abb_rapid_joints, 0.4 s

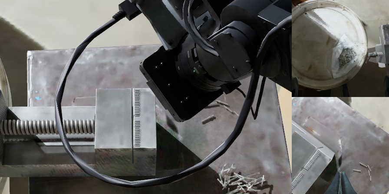R joints 40 104 81 -43 0 0, 333 -35 116, 32 25 -91, 64 -77 1, 1. L joints 12 76 97 -83 7 11, 273 347 310, 49 -2 -87, -2 -100 1, 98. Camera -2 -1 707, 47 -1 -88, 0 -100 1
T_ROB_R: MoveAbsJ [39.8,103.9,81.2,-43.1,0.4,-0.3], vmax, fine, tool0;
T_ROB_R: g_MoveTo 1.2;
T_ROB_L: MoveAbsJ [11.9,75.9,97.2,-83.1,7.1,11.4], vmax, fine, tool0;
T_ROB_L: g_MoveTo 98.2;

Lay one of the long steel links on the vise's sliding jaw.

T_ROB_R: MoveAbsJ [43.9,110.4,93.4,-47.3,-4.3,-8.5], vmax, fine, tool0;
T_ROB_R: g_MoveTo 0.0;
